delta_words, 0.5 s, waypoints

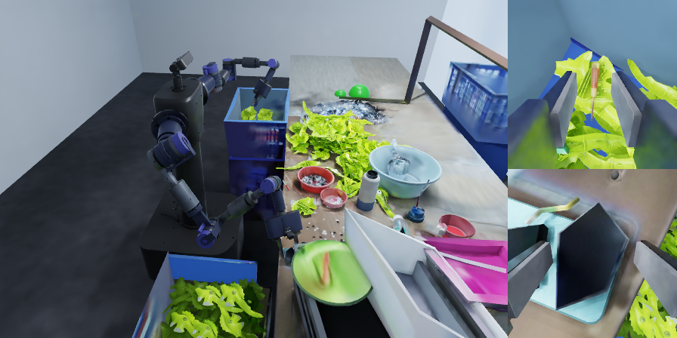R 156 1104 978, 22 83 -52, -92 0 -40, 64. L 5 982 2271, -47 86 -20, -39 0 92, 26. Camera 1135, 0 56 83, 100 0 0

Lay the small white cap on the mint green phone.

R up 25 away 1 tipaway 0 close 1 L tipaway 0 close 1
